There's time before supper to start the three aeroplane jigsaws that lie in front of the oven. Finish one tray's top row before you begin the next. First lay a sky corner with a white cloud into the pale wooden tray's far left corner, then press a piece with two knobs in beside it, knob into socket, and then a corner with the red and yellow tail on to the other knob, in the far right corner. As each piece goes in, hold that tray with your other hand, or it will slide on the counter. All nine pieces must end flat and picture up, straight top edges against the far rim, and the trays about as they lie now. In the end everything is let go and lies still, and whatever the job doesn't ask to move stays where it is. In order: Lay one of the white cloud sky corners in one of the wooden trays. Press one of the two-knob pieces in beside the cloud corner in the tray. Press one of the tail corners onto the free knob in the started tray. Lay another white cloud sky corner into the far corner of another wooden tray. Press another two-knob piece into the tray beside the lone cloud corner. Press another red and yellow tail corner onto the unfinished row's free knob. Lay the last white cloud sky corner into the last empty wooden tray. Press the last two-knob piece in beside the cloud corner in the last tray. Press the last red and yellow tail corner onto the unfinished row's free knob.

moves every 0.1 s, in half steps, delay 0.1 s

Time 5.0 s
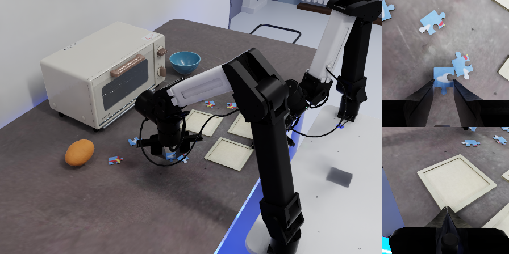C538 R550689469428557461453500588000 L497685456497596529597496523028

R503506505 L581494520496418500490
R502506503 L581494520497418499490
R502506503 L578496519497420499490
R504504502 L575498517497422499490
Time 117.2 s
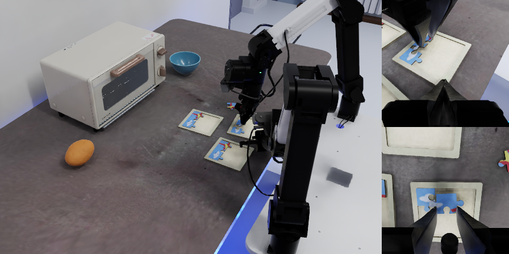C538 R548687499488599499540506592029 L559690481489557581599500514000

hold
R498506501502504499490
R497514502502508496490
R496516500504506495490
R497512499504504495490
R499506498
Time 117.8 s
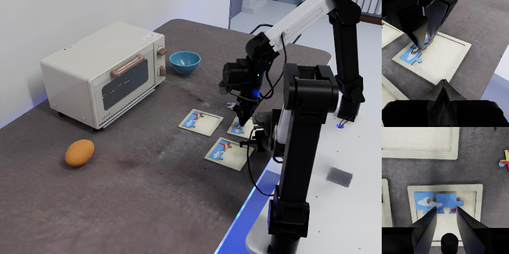C538 R547689499490600502543503590029 L559690481489557581599500514000

R500504500
R500504500
R500504500
R500504500
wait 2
R497502499502500499490 L500508496497500499500
R494502497 L501518490492500498500
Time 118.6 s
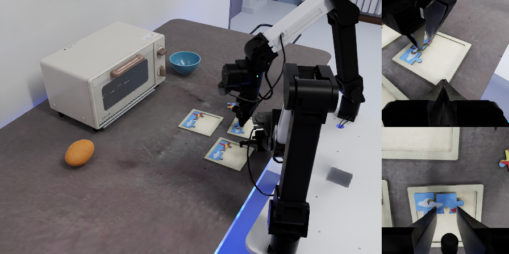C538 R547689499491600502544502590029 L559690481489557581599500514000

R491502496 L501514490492500498500
R488502495502500503490 L501514490492500498500
R491502496503500510490 L501514490493500500500
R492502498505500513490 L501514490493500500500
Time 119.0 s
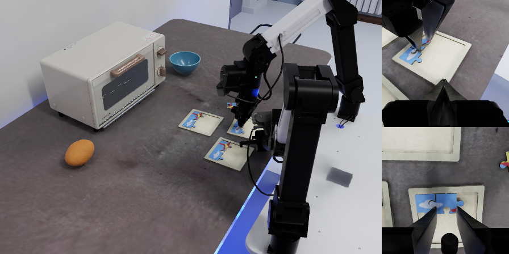C538 R546689498491599504543500590029 L559690481489558581599500514000

R495502499505500516490 L501514490493500500500
R496502500504500514490 L501514490493500500500
R496500500503500510514 L500510493496500500500
R496498500500500504509 L501504497500502500500
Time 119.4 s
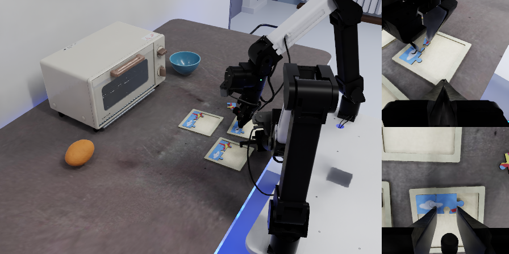C538 R546690499484598507543500590032 L559690481489558581599500514000

R497486499500500504508 L500500500
R502478496499500505500 L499496503503500501500
R505476497501500506508
R507482500502500503507
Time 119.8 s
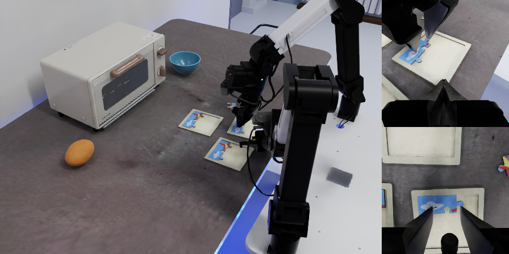C538 R545688498481598508543501590042 L559690481489557581599499514000

R504484511503514501500
R501482522503528501500
R492478542505550504500
R487480554507568505500
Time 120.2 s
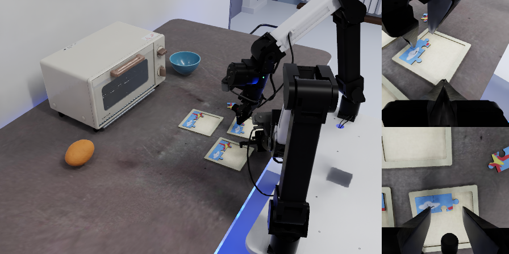C538 R545686502481597512557500582046 L559690481489557582599499514000

R487486561508578502500
R491492561508580502500
R494494561508580502500
R494496561510580501500
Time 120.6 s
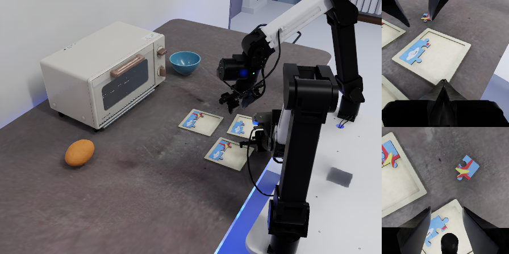C538 R542685512489596525589499546046 L559690481489557582599499514000

R495498559510578501500
R497500555507576500500
R500500544507562500500
R501500538506550499500
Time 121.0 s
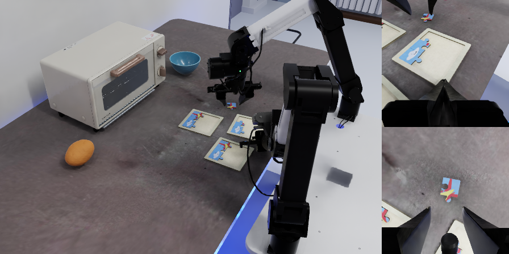C538 R539686522501595532600499501046 L559690481489557582599500514000

R504498523506532499500
R507496517503520498500
R507494508503508498500
R506494506
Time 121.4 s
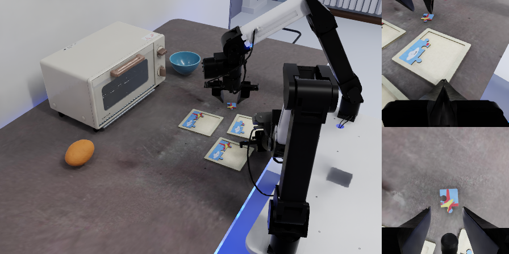C538 R539686525505594533599499486046 L559690481489557582599500514000

R506494503
R506494503
R506494503
R506494503
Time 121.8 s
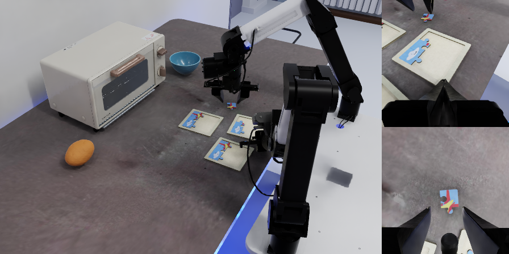C538 R539686525506594533599499486046 L559690481489557582599500514000

R504496502
R503496501
hold
hold
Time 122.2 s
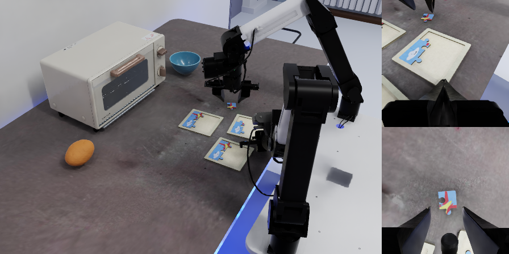C538 R539686525507594534599498486046 L559690481489557582599500514000

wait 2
R503514501500492500500
R503528501500482500500
R503532501498484501500
R497526499498492501500
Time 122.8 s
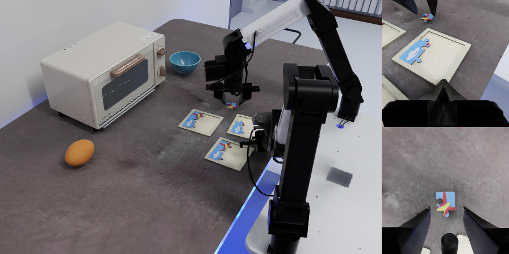C538 R540690525505594534600497492046 L559690481489557582599500514000

R496516500
R498514501
R503514501499498498495
R503512501499498498495
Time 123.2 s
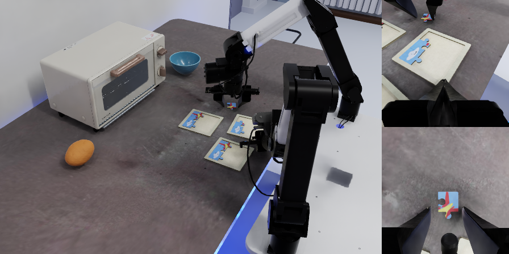C538 R539691525503594534600499493044 L559690481489557582599500514000

R504510500499498498477
R507508500499498498479
R509504499498500497489
R508502498498500497493
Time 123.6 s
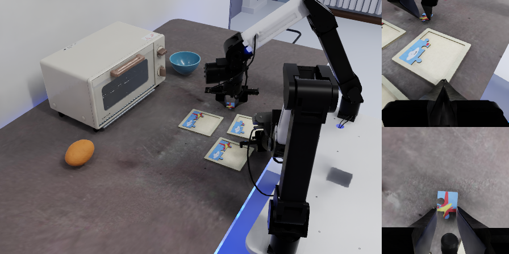C538 R539691526502594535600500493028 L559690481489557582599500514000

R508488498498500497493
R503476498498500497493
R504472491495486499490
R504476484493474500490
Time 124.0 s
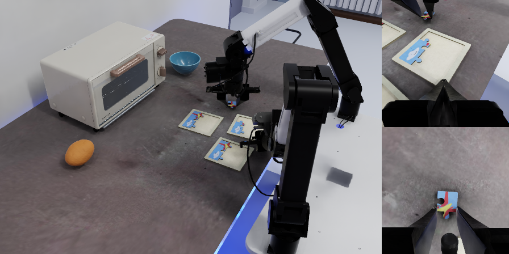C538 R540688526504594534600498495028 L559690481489557582599500514000

R512484470489452497490
R516490460484434496490
R516492456481424495490
R513496455482422497490
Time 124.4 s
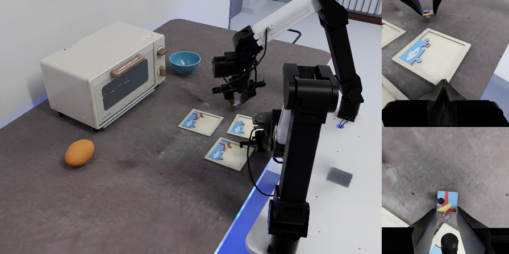C538 R544686520497597526595495530028 L559690481489557582599500514000

R512500454484420496490
R511500452482420497490
R512500454483424498490
R512500454483426498490
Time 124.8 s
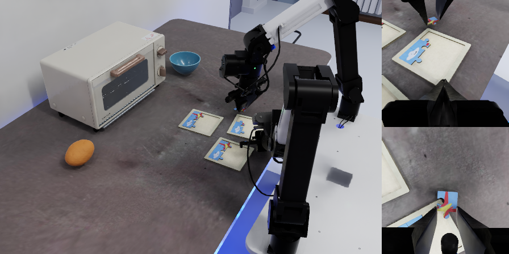C538 R549686512492599512570497571028 L559690481489557582599500514000

R507500461486438499490
R505500469487450501490
R501498478490468503490
R497498483493480504490
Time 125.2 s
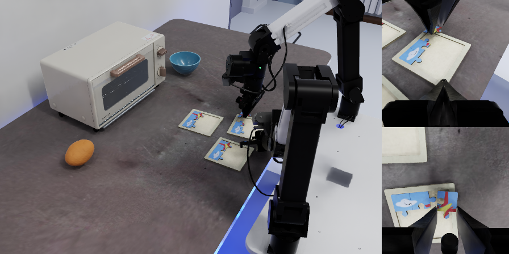C538 R551687507492600503544501590028 L559690481489557582599500514000

R494498490501490497490
R493498492507494492490
R494498494505498493490
R496500498
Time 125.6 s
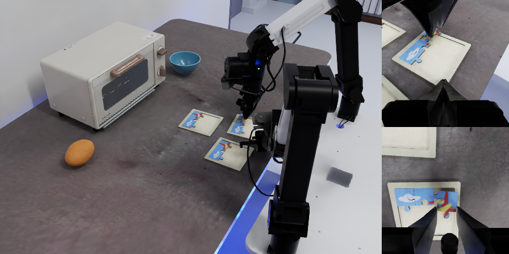C538 R551687506497600505540497592028 L559690481489557582599500514000

R495498499
R492498498
R492498498
R492498498
R495498499
R495498499
R496500498
R497500499
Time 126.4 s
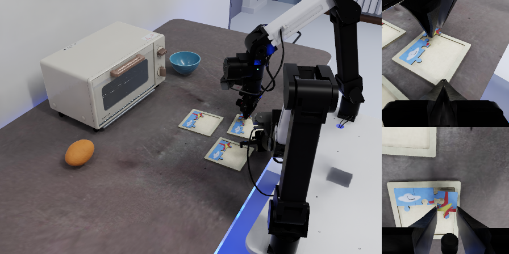C538 R551686506496600505540497591028 L559690481489557582599500514000

hold
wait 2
R501506497501492497490 L500506496497500499500
R501512497503486494490 L500510493495500499500
R501512497505488493490 L501514490493500500500
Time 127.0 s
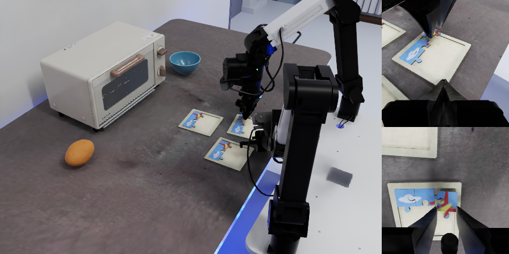C538 R550688505498600505538497593028 L559690481489557582599500514000

R499508498505494493490 L502518487490500499500
R497504499504496495490 L500516488490500499500
R495504499 L500516488493502500500
R492504498503498501490 L500516488493502500500
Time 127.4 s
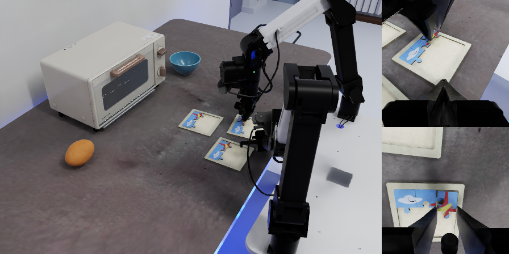C538 R550688505501600507535493593028 L559690481489557581599500514000

R491504496505498504490 L501514490493502500500
R493506495508496514490 L503514489493502500500
R496508498510498522490 L503514489493502500500
R497508499510498525490 L501514490493500500500
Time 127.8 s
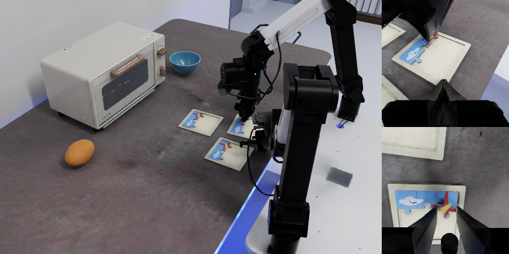C538 R549689505494599511534492594028 L559690481489557581599500514000

R496506500508498521490 L501514490493500500500
R496504500505498513514 L500510493496500500500
R497500499501500506510 L501504497498502501500
R501488502504500507508 L500500500500500500500
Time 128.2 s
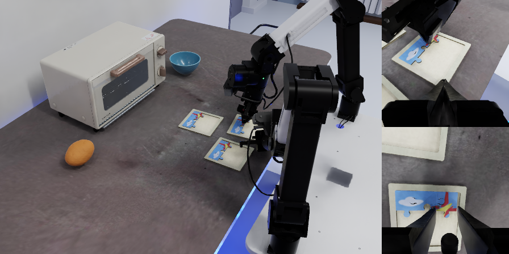C538 R549690505486598514534492594038 L559690481489557581599500514000

R505480501505500509500 L501496502503500501500
R504480502505500509508
R504488502504500507507
R505494504503500505500
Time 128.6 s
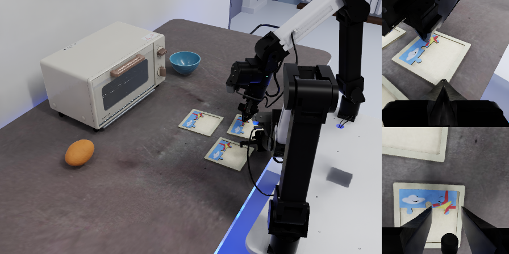C538 R549687505481597515534492594045 L559690481489557581599500514000

R504496502
hold
hold
hold
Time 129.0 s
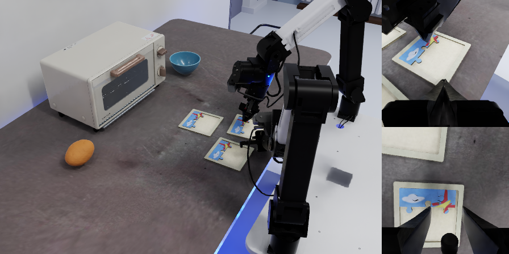C538 R550687505480597515534492594045 L559690481488557581599500514000

hold
hold
hold
hold
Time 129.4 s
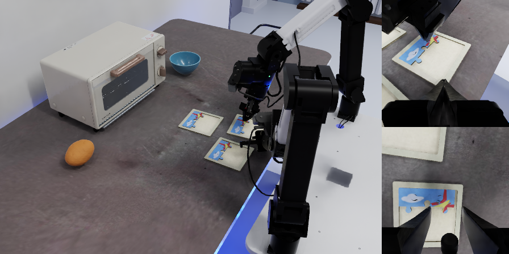C538 R550686505480597516534492594045 L559690481488557582599500514000

hold
R510482501500500500540 L499484498
R523466503500500500540 L499468498
R541444506502500499528 L499460491
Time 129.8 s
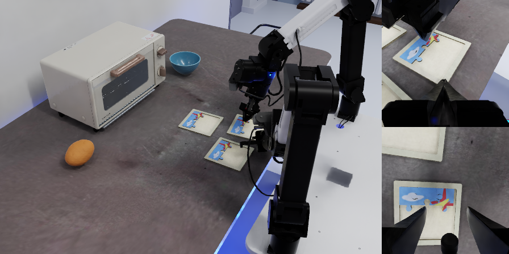C538 R551683505479596516534492594079 L559690479488560579599501514000

R556434509502500496509 L499448491508500498500
R553440508 L500432479511500498540
R543452507 L500420468511500498540
R527468503 L500426472511500498540
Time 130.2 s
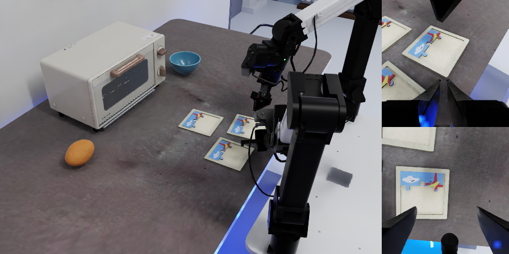C538 R560672506480597517534491594087 L559681472489561579599501513031

R515476503 L499440478511498498540
R505488501 L499454491511498498540
R500492500 L498460501511498498529
R498494501 L497466511511496498512
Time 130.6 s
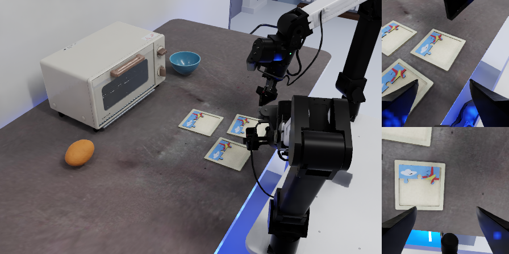C538 R562669506480597517534491594087 L559677466490562578599501512084

R498496501 L498468517513496499500
R497496499 L499466522515496498500
R498496501 L499466522515498498500
L499466522515498498500
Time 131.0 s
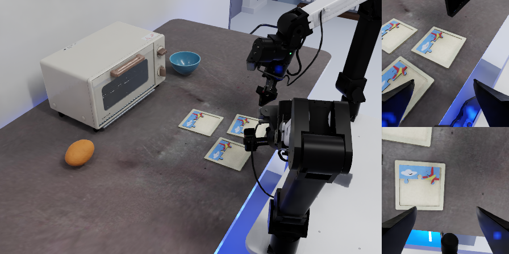C538 R562669506480597517534491594087 L559677465489563577599502512087

L499466522515498498500
L498472517513498499500
L499484510509498499500
L499490505
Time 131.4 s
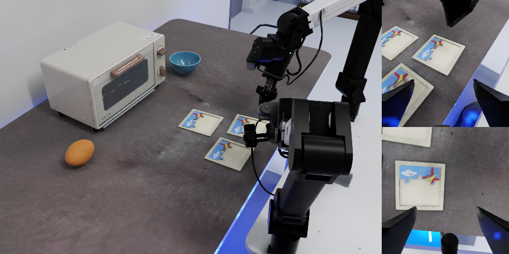C538 R562669506480597517534491594087 L559673468489558581599500513087

L499496503
hold
hold
hold
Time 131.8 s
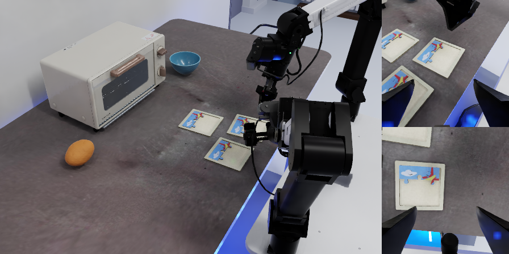C538 R562669507480597517534491593087 L559673468489557582599500513087

hold
hold
hold
hold
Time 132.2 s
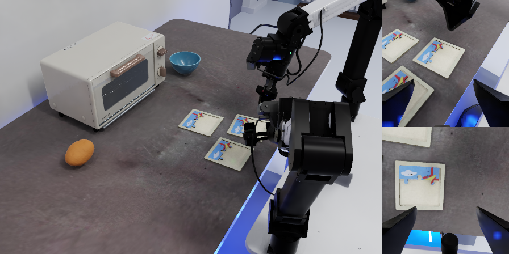C538 R562669507480597517534491593087 L558673468489557582599500513087

hold
hold
hold
hold
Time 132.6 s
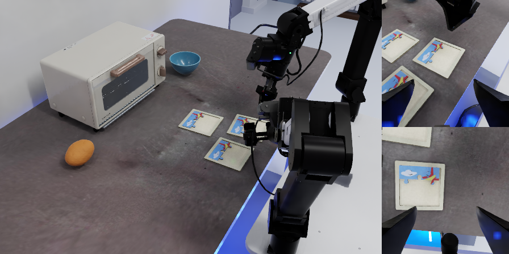C538 R562669507480597517534491593087 L558673468489557582599500513087

hold
hold
hold
hold
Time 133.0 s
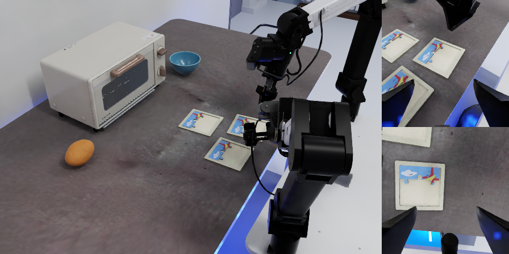C538 R562669507480597517534491593087 L558673468489557582599500513087

done
